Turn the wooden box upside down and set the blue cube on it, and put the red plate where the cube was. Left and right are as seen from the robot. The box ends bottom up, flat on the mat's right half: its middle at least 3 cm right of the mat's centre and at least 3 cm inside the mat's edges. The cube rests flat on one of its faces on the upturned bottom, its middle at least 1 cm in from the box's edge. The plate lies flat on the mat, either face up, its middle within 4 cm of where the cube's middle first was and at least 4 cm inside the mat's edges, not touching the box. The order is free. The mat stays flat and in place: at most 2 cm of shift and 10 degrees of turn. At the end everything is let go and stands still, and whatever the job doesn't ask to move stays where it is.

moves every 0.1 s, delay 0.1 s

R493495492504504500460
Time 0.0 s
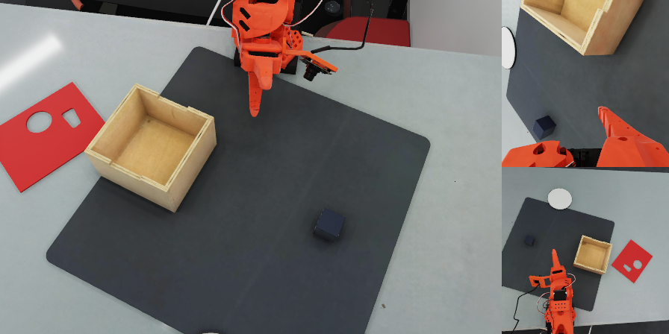C565 R500612317492578438494562579116

R485489482506508499460
R479488479509511499460
R476488478510511498460
R484492485505507499465
R482494486505508499478
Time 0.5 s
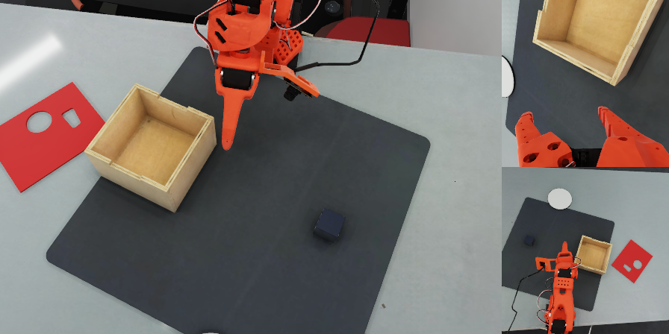C565 R491608309486587453508548587047

R474494483508510498492
R481496488505507498500
R480499491506508498500
R472498487508510497500
R478500491506507497500
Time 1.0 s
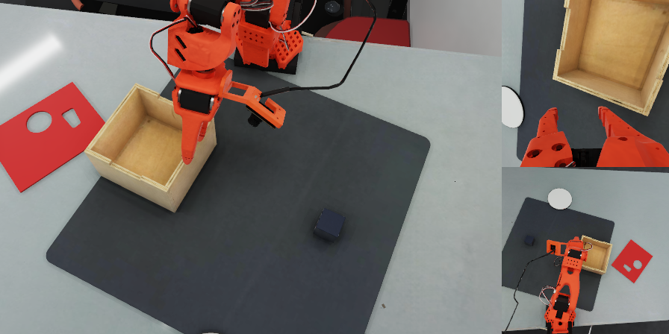C565 R479605302483592465524538589039

R479501493505507498500
R476500493506508497500
R476501494506507497500
R486501496503504498500
R488500497502504499500
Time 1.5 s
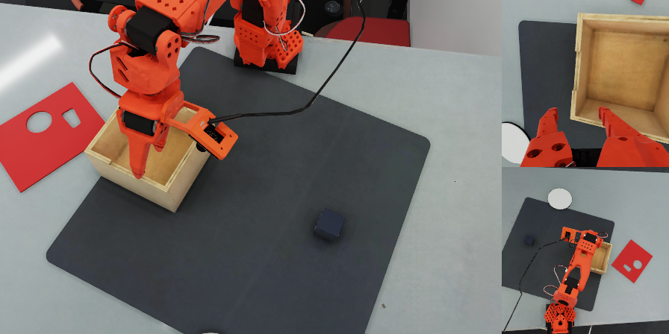C565 R468605299484596476535528589039

R487500498503504498500
R488501498502504498500
R490501499501503499500
R492500499501502499500
R492500499502502499500
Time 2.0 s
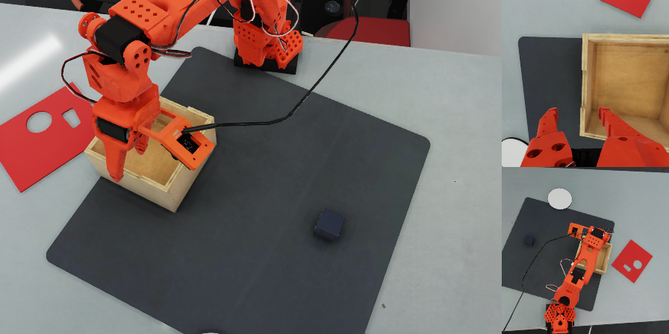C565 R463605298486597481541524588039

R492500499501502499500
R492500499501502499500
R494500499
R497501499
hold
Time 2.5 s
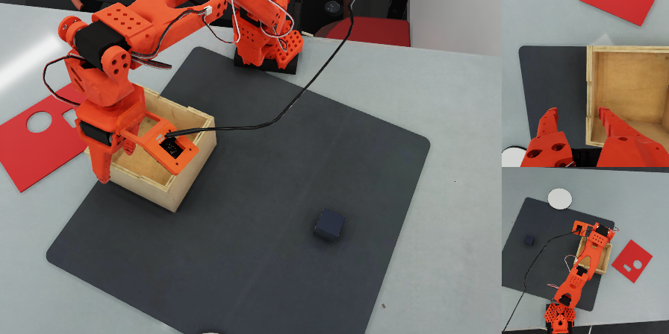C565 R460605298487598483543521588039

hold
hold
R499511498501501499500
R498521497502501498500
R499516499
R499514499502501499500
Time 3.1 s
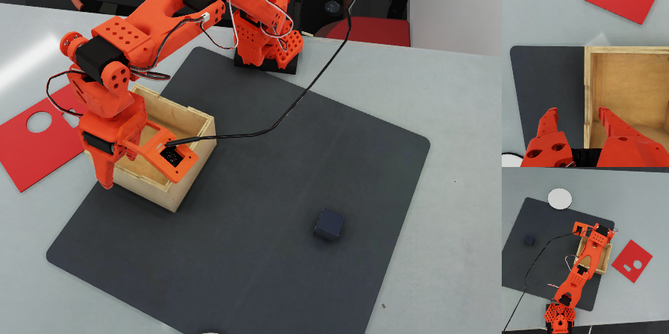C565 R460611298489599487544517588039

R499516498502501499500
R499517498
R499509499
R500508499501501499500
R499509498
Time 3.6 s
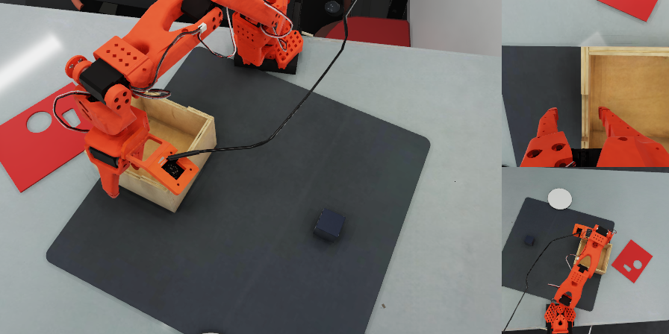C565 R460616298492599489544513589039

R499510498501500499500
R499507498
R499507498
R499507498500501500500
R499507499
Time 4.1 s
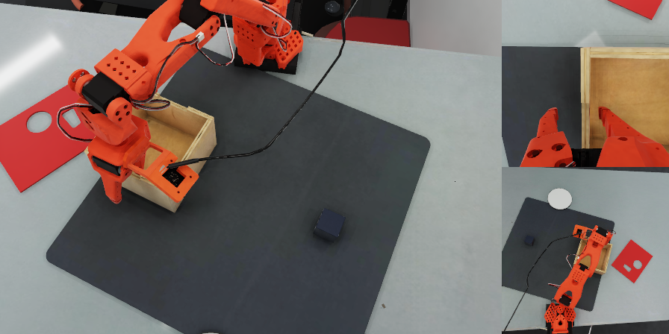C565 R460621298493599491544511589039

R500504499
R499500498
R499499498
R499500498
R499500498
R499500498
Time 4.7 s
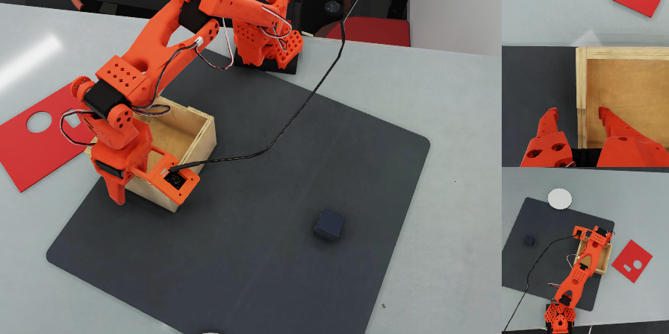C565 R460622298493599491544511589039

hold
hold
hold
hold
R500500499500500500462
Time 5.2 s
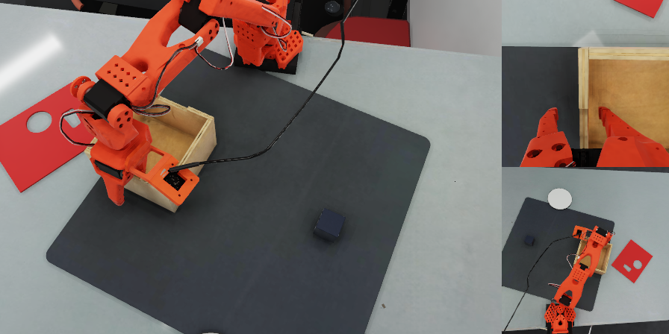C565 R460622297493599491544511589039

R500500500500500500462
R500499500500500500475
R501499501501500499494
R501500501501500499495
R500500499500500500495
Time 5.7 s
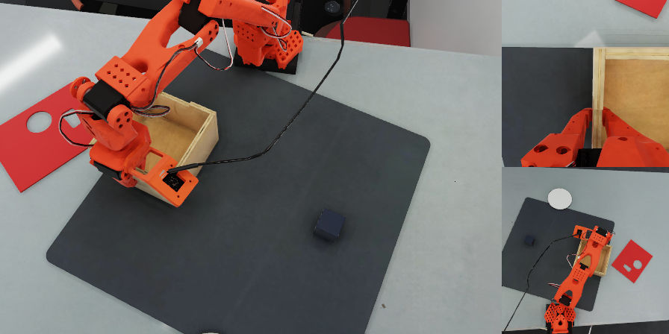C565 R459622297492599490544512589006

hold
hold
hold
R502485500495500504495
R504471501489500508495
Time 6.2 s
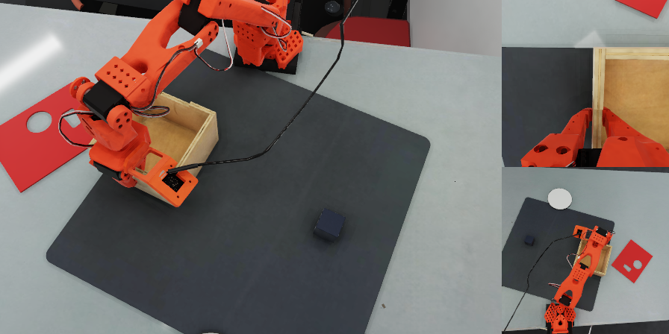C565 R460621298492599490544512589007

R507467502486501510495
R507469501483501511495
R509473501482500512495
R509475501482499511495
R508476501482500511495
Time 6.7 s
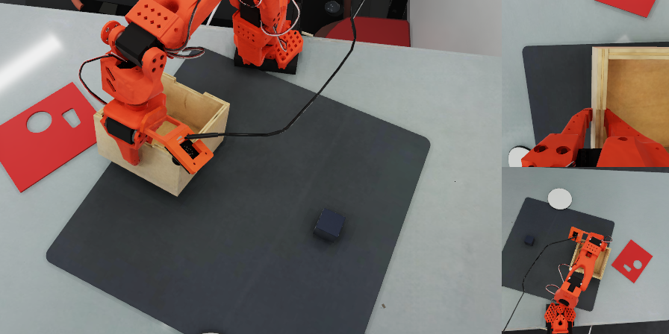C565 R463608299474590466542543580006

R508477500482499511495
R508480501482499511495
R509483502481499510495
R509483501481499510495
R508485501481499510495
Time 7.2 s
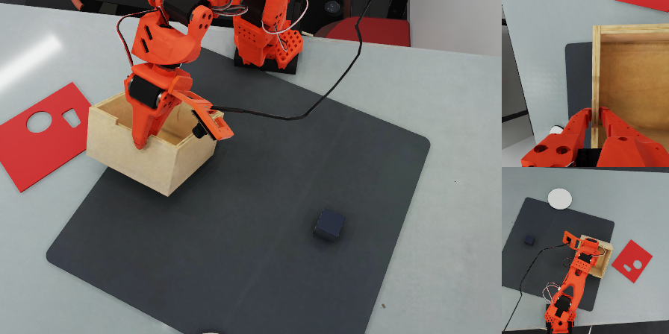C565 R467600300459569441532572562007

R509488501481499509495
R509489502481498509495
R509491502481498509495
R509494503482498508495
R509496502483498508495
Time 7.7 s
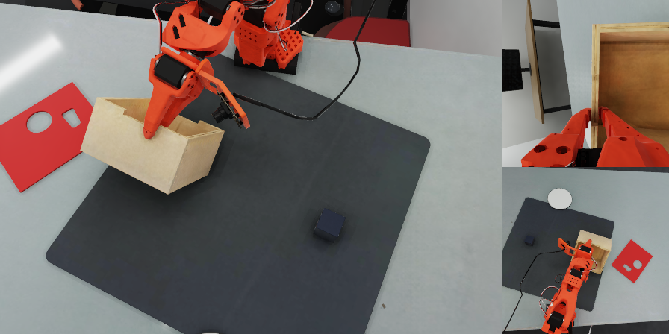C565 R470595301450539423517592535007

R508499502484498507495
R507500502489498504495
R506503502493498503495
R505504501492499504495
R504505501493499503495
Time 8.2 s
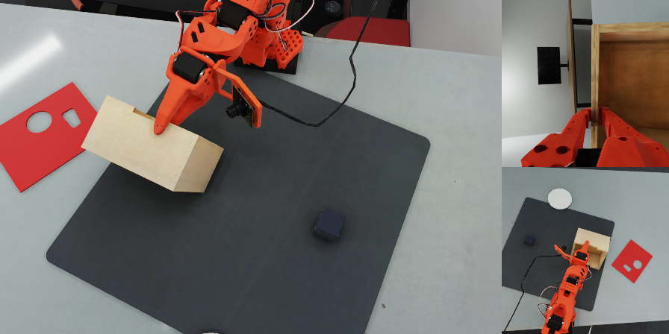C565 R472595302449515416506599514007

R503505501
R502503500
R502502500
R502502500
R502502500
R502502500
R502502500
R502502500
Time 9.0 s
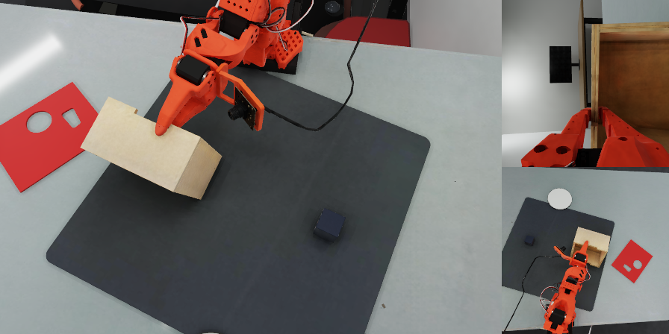C565 R473595302449511415505599510007

R501502500
hold
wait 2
R501501502503500498495
R502502504506500496495
R503501505506500497495
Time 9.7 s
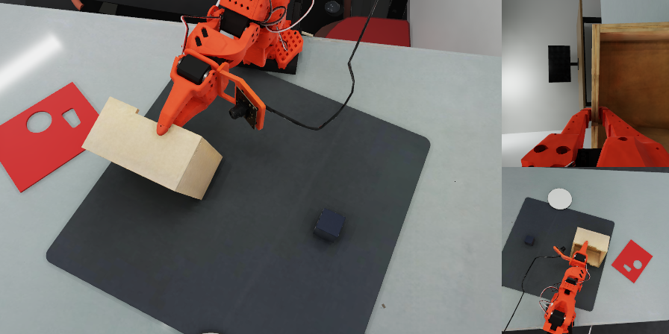C565 R473595302449515415507599514007

R502501505506500497495
R502501505506501496495
R501501506506501497495
R499501504504501498495
R498501502
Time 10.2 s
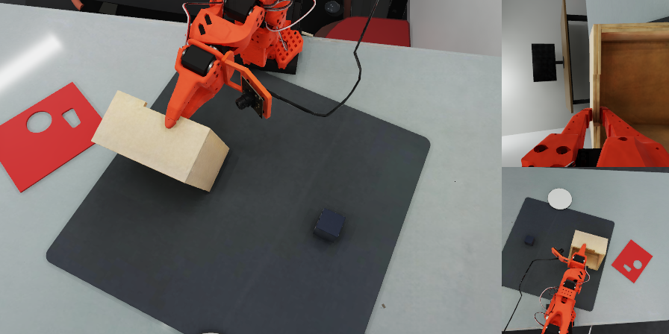C565 R475595304451524416511597521006

R498501501
R498501501
R498501502
R498501502
hold
hold
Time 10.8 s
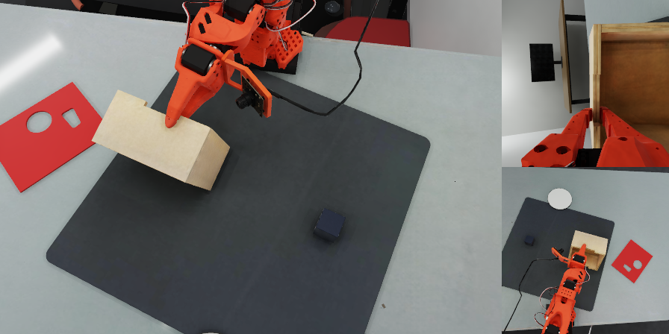C565 R475595304451525416511597522006

R501501504502501499508
R502502506504501498500
R503502506504501498500
R502502507503501498500
R502501507503501498500
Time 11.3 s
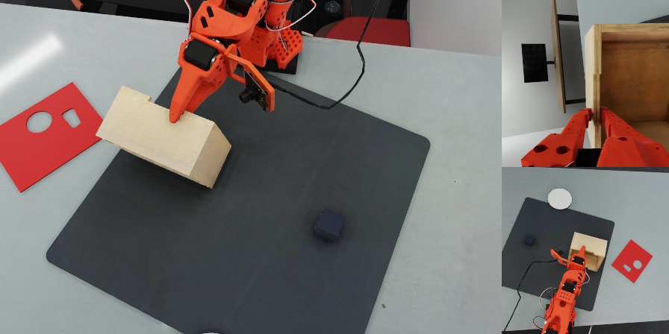C565 R476595307452531418515595527007

R502502507504501498500
R501502505503501499508
R500501502
hold
hold
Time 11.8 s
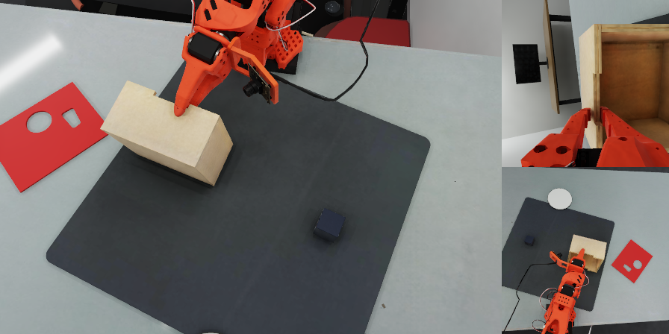C565 R477596308452534419517594530008

hold
R499501501500500500540
R499501500500501500540
R499497499499500501540
R499496499498500501540
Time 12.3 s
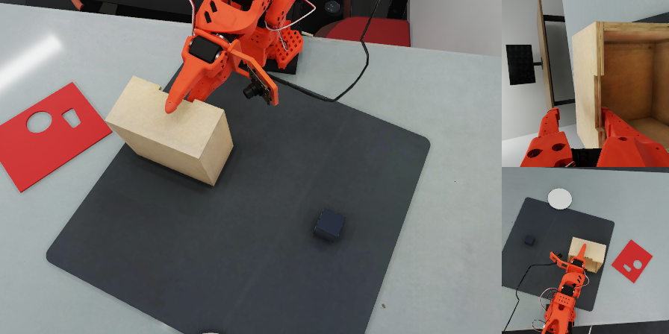C565 R477598309453538421519592533049

R500497500498500501536
R500498500499500501522
R499497499499500500508
hold
hold
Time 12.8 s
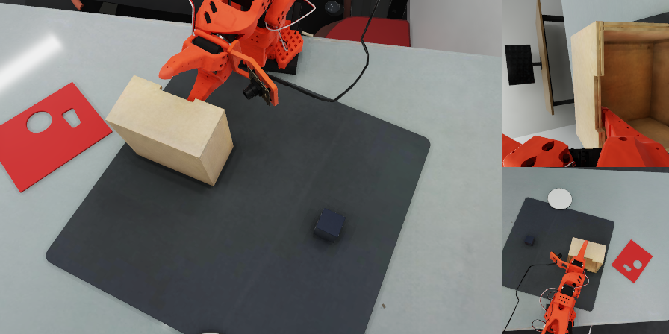C565 R477598309453539421519592534085

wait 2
R497501503504502497500
R494504505510504494500
R492505506513505492500
R492507507514506491500
R494508506515504490500
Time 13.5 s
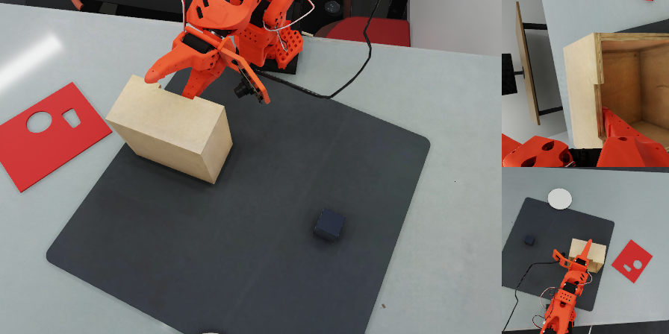C565 R474599311452555431530584546085

R496508504515503489500
R499508502516501489500
R500508501516500489500
R501507501516500489500
R501508502516500488500
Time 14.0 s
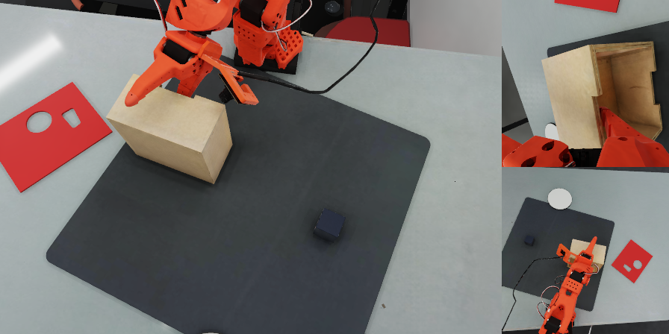C565 R473602312464579451546561564085

R501507502516500489500
R502507502516500489500
R503507503516499489500
R503506502516498489500
R503505503516496490500
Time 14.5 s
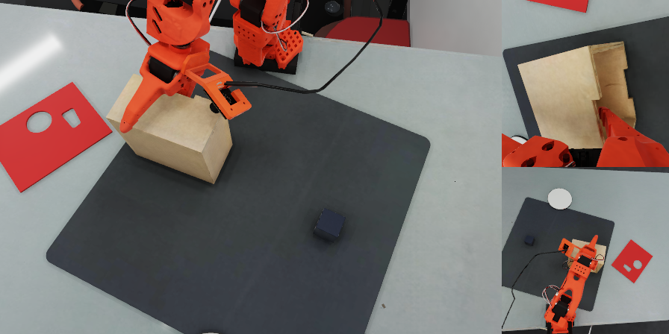C565 R474605313482595476556530577085

R503504502515493491500
R504504502515490491500
R504503502514489492500
R504503502512489492500
R504503502512488492500
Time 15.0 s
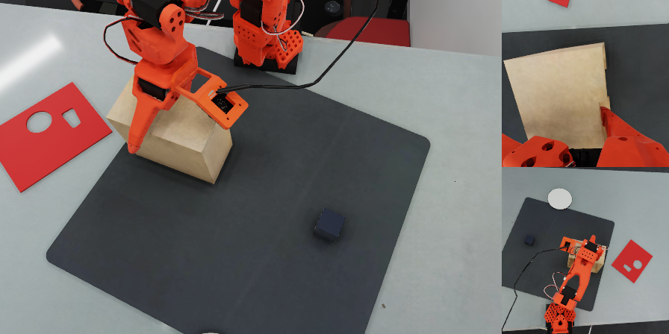C565 R475607314499600498546502589085

R503503501507493495500
R502502500502498498500
R502501500
R502501500
R502501501
R502501500
R502501501
R501501501
R501501501501499499460
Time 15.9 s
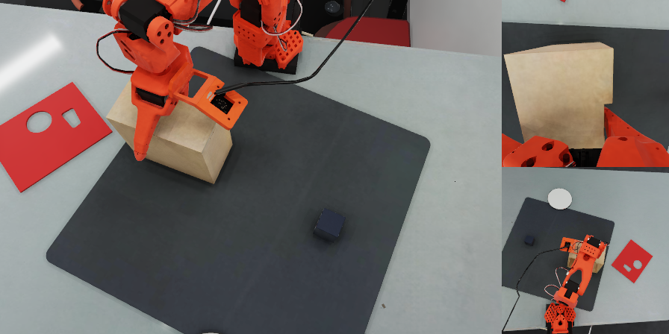C565 R475607315503600504541496591085

R500500500500499500460
R500501500500499500460
R501502501501500499460
R501501501501500499460
R501501501501500499460
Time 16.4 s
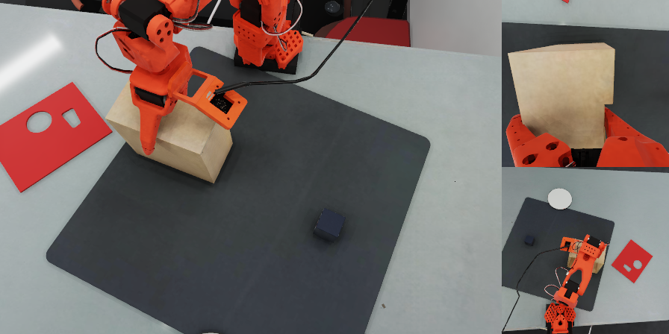C565 R475606314502600502541497591068

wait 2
R500493500497500502490
R500485500492500505490
R499481496488501509490
R496479490483501511460
R493480485479502513460
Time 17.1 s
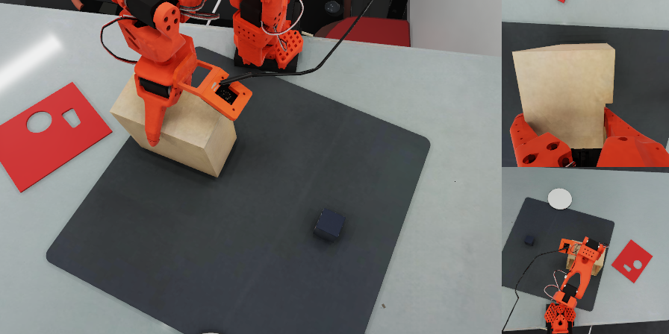C565 R476603315498600497541503591065

R493485483478502514460
R494488484479502513490
R495488485478502513490
R495489486478502513490
R494489486477502512490
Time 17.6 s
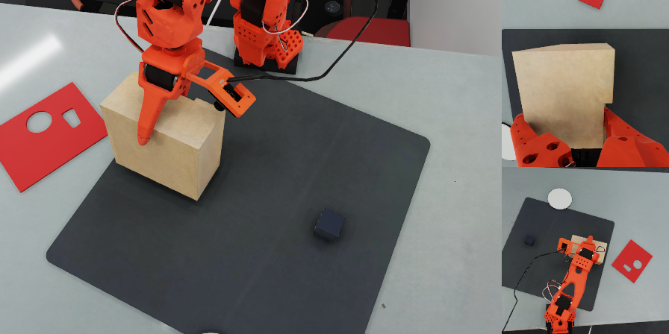C565 R474603310479593470539536585065

R494490486477502512490
R495490485476501512490
R496491485476501512490
R496492486477501511490
R496495486477501511490
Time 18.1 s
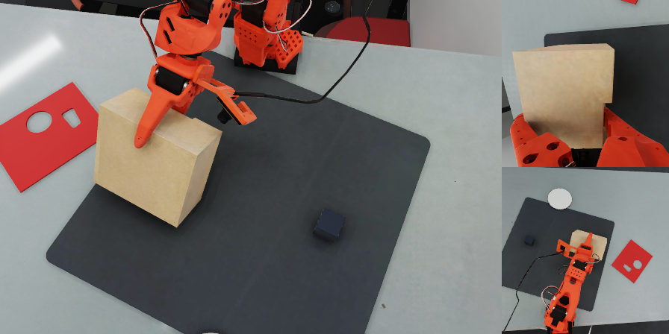C565 R472605305464575445532566568065

R496496486477501510490
R496498487478501510490
R496500487478500510490
R497502488479500508490
R498503490483500506490
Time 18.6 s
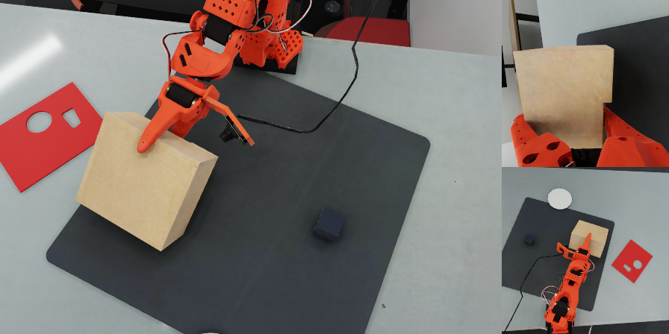C565 R470609300453546425520589542065

R499501491486500505490
R499498493491500503490
R499498494492499503490
R498497493490500504490
R498498493490500503490
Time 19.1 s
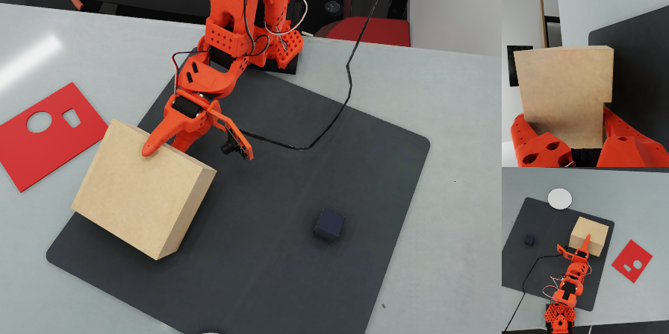C565 R470612298451532419514595529065

R499499492490499504490
R499500492491499504490
R499498493493499503490
R499496495495500502490
R499495496496500501490
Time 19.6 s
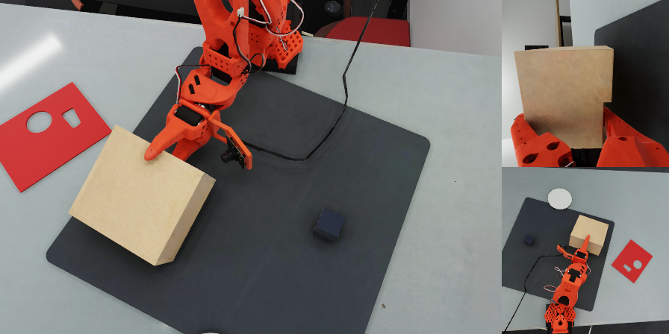C565 R470613297450524417511597521065

R499494496496500501490
R499495496496500501490
R499495496496500501490
R499495497497500501490
R499495498
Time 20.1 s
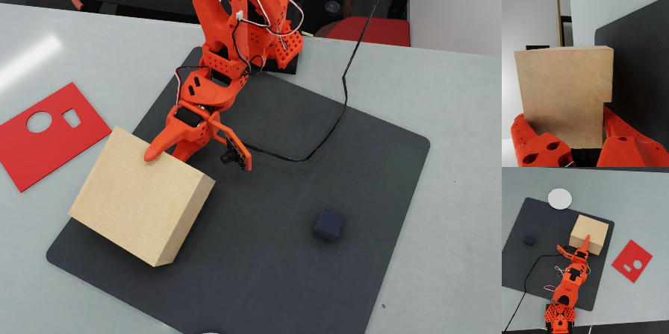C565 R470614296450523417511597521065

R500496498
R500498499
R500498499
R500498499
R500498499
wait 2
R499501500498501495540
R498503500496503488540
R497505501496504485540
R496508502497505483527
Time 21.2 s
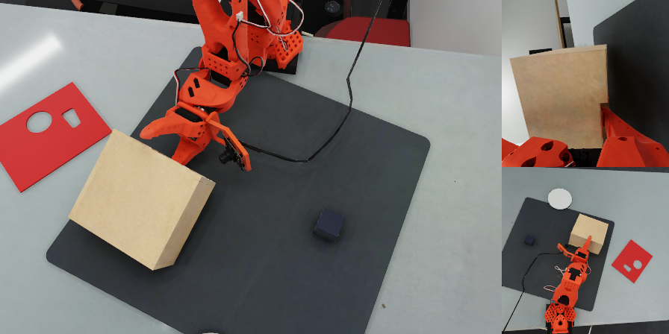C565 R469613296450522416524597511102

R496509503497506483513
R496509503497506483506
R497510504498506482500
R497510504498506482500
R497510504498506483500
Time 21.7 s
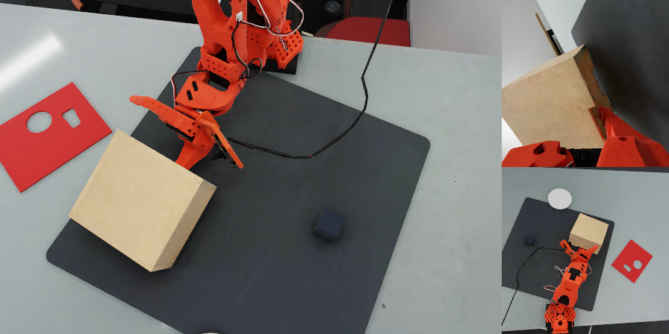C565 R469616296451529418553585498115

R497509505498507483500
R497509506498507483500
R496508506497508483500
R496508506497508483500
R497509506498508483500
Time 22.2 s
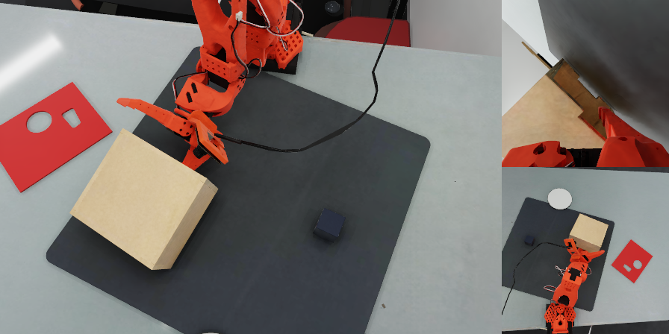C565 R469619297452537420575564484115

R497508506498509483500
R497507506497509483500
R497507508497509484500
R498507509498509484500
R501507511499510483500
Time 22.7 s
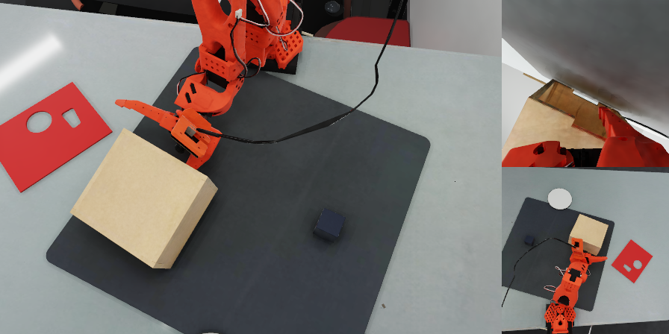C565 R468622298453543423587537468115

R502508513500510483500
R503508515501510483500
R504508517502510483500
R508506521506509484500
R509504524509507486500
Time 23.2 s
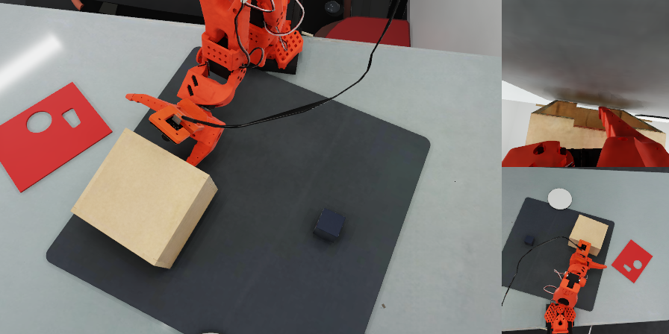C565 R471624304456556430588511454115

R506502519507505491500
R507491518510504492500
R511484524516503489500
R506486517509502494500
R502496510504502497500
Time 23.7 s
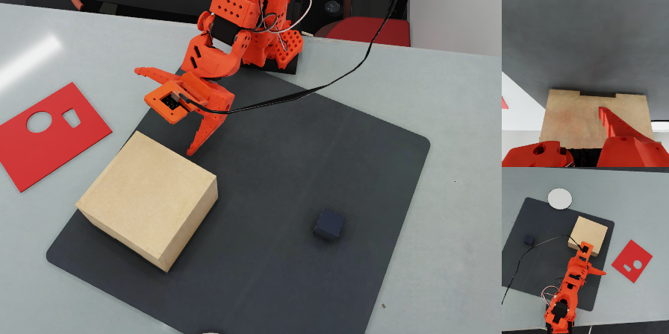C565 R475617311461570440587506451115

R501504507503502498500
R501507507504502497500
R500507506504502497500
R500507506504502498500
R501507507504501498500
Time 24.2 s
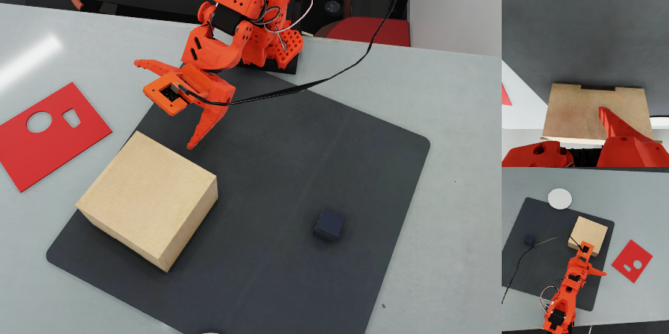C565 R474616311461569439587505450115

R501505505503501498500
R501504504503501498500
R501503502
hold
hold
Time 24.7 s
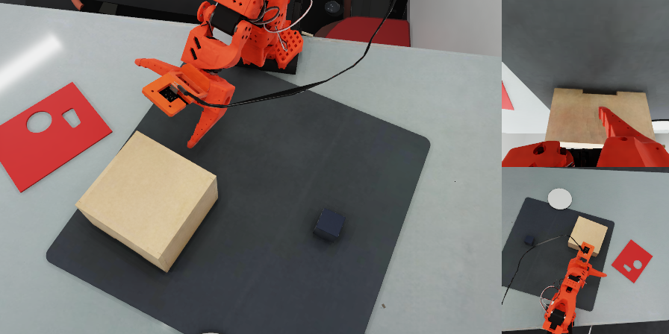C565 R475617312461571441586505450115

hold
hold
R505497496503494501460
R511493492506488502460
R514489488506483503460
R516486486505481504470
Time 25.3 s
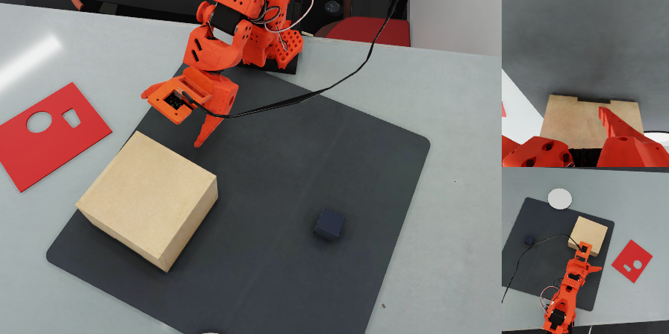C565 R478618311469578446591509460074

R516486486505481504483
R517485486505480505492
R518486488505480504500
R519487489506481504500
R520489490506480504500
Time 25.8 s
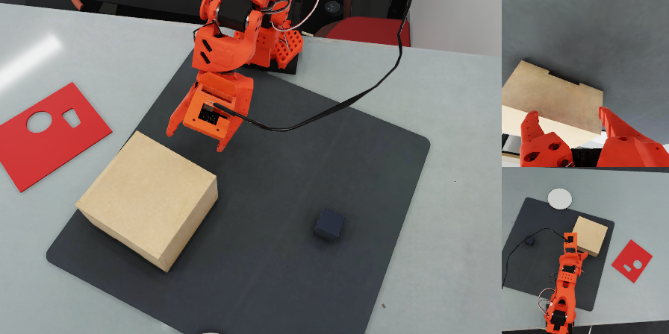C565 R486611306482583447598517493056

R520490490505480504500
R520493490506480504500
R520494489506480504500
R520497489505481504500
R521499489505480504500
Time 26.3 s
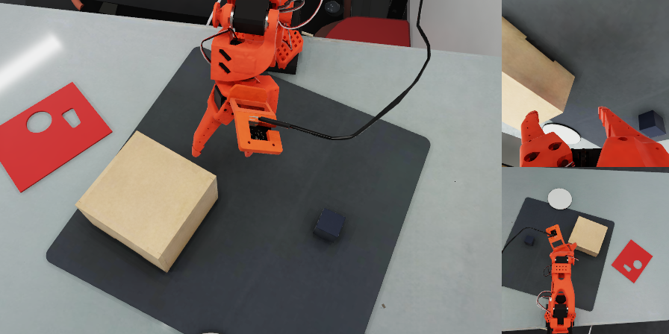C565 R496609301493588453594521527056

R522500489506480504500
R523501489505480504500
R523501490505480504500
R524501492505480504500
R524501493504480504500
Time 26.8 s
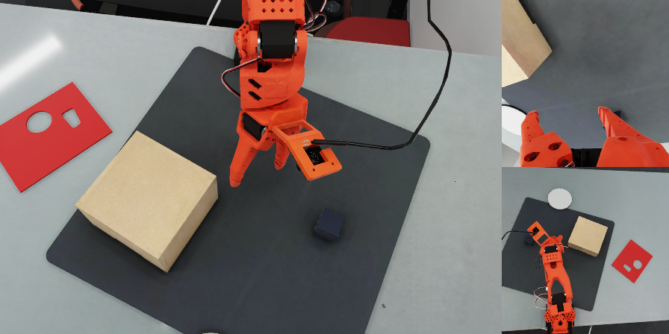C565 R506610296502593463578522559056

R524501493504480504500
R515500495502488502500
R514500497502489502500
R517500498503487502500
R517499497502487502500
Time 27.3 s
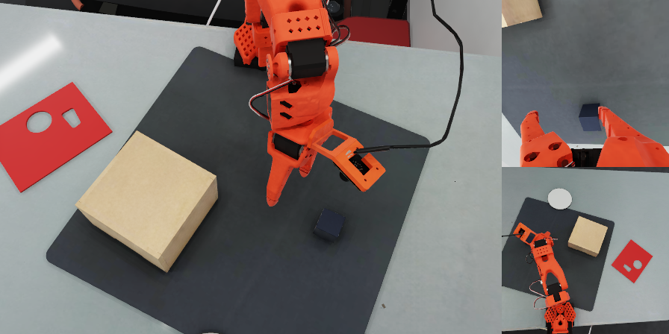C565 R515611294505595471561520577056

R511499498501491502500
R510499499501493501500
R510499498500492501500
R511499498500491501500
R510499499501492501500
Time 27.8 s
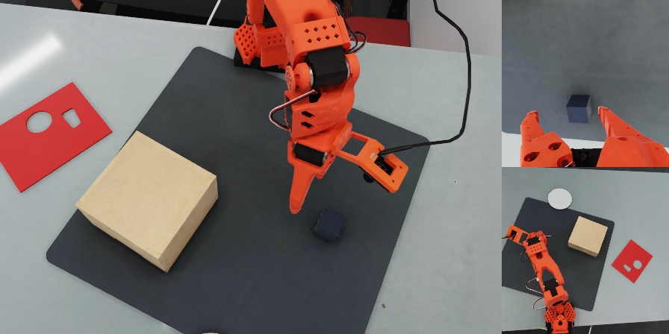C565 R519612293507596474551519584056

R510499499501492501500
R510499499501493501500
R507499499500495501500
R505499500499496500500
R503498500
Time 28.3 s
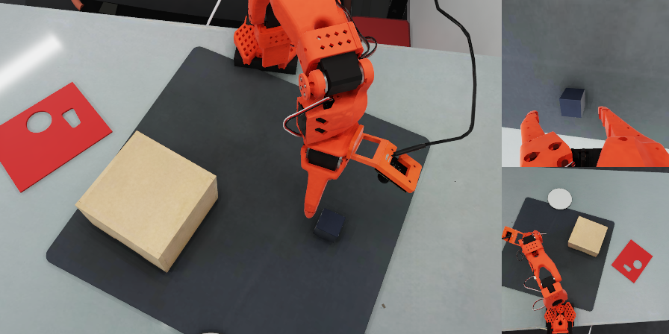C565 R521612293507597476545518587056

R503498500
R503498499
R503498499
R502499499
hold
hold
